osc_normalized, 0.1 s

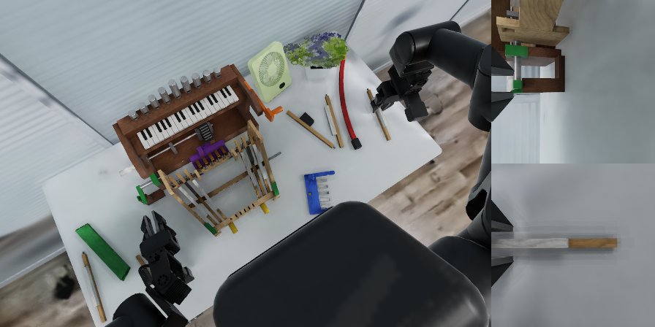R 324 -614 23, 0 0 -100, 33 94 0, 26. L 366 208 98, 88 -1 -47, 1 100 0, 17. Camera 163 28 848, 26 -16 -95, -52 -85 0

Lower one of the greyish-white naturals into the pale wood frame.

[0.000, 0.000, 0.000, 0.000, 0.000, 0.000, 0.56, 0.000, 0.000, 0.000, 0.000, 0.000, 0.000, 0.69]
